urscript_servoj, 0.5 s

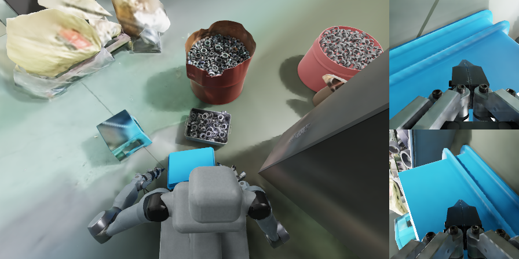R joints -95 62 16 90 99 -15 -12, 309 -144 102, 72 52 -47, -41 -23 -88, 0. L joints 100 -31 -18 -95 -152 16 -12, 275 306 105, 46 -46 -76, 84 -5 54, 0. Camera -2 55 1550, 40 0 -92, -2 -100 0
servoj([-1.6549, 1.0823, 0.2749, 1.5693, 1.7218, -0.2681, -0.2141]) # right
rq_move(255) # right
servoj([1.7445, -0.5475, -0.3187, -1.6641, -2.6462, 0.2741, -0.2148]) # left
rq_move(255) # left

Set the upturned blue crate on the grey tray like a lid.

servoj([-1.6475, 1.1281, 0.2250, 1.5657, 1.6685, -0.2248, -0.2340]) # right
servoj([1.7190, -0.6296, -0.3361, -1.6795, -2.6260, 0.3070, -0.2940]) # left
